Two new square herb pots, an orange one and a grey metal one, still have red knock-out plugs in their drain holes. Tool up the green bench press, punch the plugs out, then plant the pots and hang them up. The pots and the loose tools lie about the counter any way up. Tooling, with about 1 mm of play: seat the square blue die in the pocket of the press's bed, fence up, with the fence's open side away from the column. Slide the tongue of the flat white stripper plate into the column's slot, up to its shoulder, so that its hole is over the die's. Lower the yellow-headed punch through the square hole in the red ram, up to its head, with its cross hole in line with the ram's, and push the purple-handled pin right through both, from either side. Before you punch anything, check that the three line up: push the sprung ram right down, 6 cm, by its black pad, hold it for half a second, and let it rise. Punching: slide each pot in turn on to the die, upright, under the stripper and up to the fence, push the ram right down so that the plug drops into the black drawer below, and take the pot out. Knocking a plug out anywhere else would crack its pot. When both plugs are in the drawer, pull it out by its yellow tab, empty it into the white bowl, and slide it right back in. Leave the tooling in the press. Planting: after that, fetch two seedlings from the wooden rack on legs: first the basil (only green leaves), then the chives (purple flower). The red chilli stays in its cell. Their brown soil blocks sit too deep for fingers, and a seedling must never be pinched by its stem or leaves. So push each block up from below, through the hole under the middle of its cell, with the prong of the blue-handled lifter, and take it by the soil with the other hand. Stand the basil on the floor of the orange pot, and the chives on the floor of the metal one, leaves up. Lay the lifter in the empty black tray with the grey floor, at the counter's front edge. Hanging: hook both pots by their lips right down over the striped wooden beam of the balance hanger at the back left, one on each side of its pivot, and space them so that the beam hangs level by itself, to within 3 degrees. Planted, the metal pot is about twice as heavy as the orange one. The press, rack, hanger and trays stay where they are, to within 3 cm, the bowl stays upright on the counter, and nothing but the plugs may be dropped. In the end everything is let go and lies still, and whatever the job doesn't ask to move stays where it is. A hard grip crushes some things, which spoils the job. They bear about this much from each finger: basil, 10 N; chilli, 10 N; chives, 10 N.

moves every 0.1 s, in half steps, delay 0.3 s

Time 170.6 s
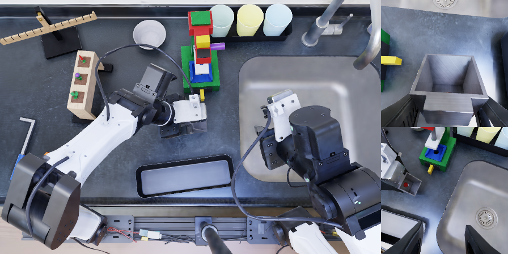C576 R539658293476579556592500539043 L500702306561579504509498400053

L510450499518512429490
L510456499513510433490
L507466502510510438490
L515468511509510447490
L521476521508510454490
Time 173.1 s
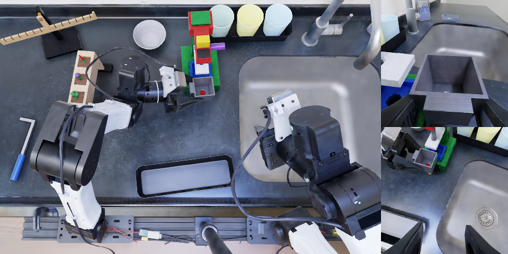C576 R539658293476579556592500539043 L506699328597520512513496401053

L503510497506510495490
L502512496506510495490
L502508496507508496490
L502498499510506496490
L504490502510504496490
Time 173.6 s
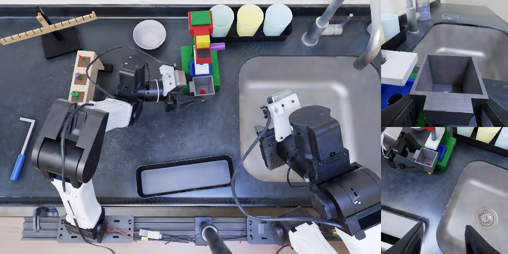C576 R539658293476579556592500539043 L506700328597519511512496401053

L503492503506502498490
hold
hold
L500504500
L500504500
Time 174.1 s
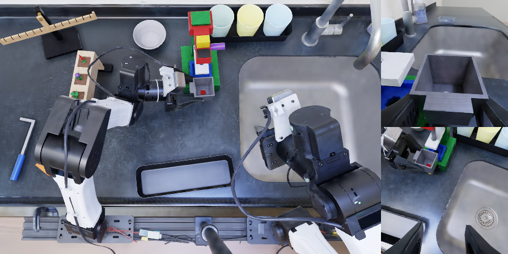C576 R539658293476579556592500539043 L506700328598517508509499400053

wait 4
L499504498
L499504498
L498504501
L498506501
L498506501
L498504501
L498504504
L498502504
L498504504
L498502504
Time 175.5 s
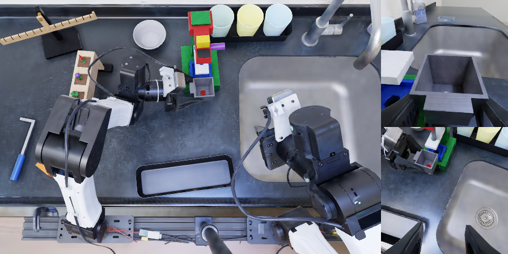C576 R539658293476579556592500539043 L506700328598517508509499400053

L498502507
L498500507
L498500507
L498500507
L498502507
L498502507
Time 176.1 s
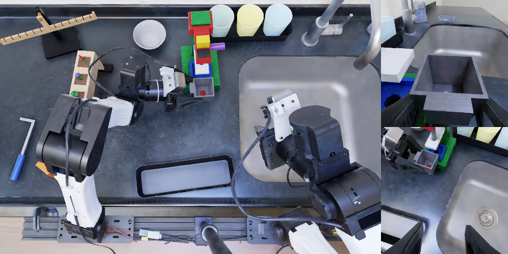C576 R539658293476579556592500539043 L506701328598517508509499400053

L498502504
L498502504
L498502504
L498502504
L498502504
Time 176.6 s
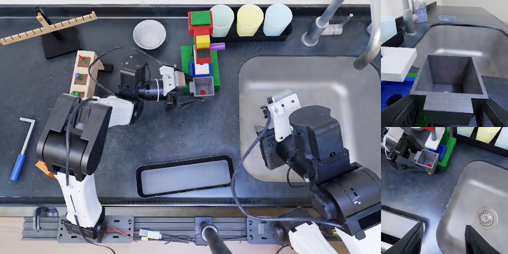C576 R539658293476579556592500539043 L506701329598517509509499400053

L498502504
hold
L500502503
hold
hold
L500500503
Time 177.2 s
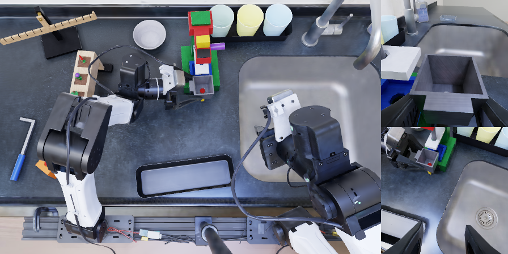C576 R539658293476579556592500539043 L506701330598517509509498400053

hold
hold
L500500503
hold
L500500503
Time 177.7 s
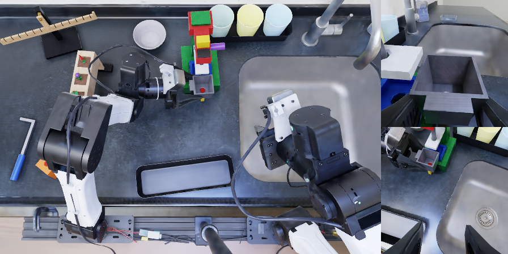C576 R539658293476579556592500539043 L506702331598517509509498400053

hold
L500498503
hold
hold
L501500502
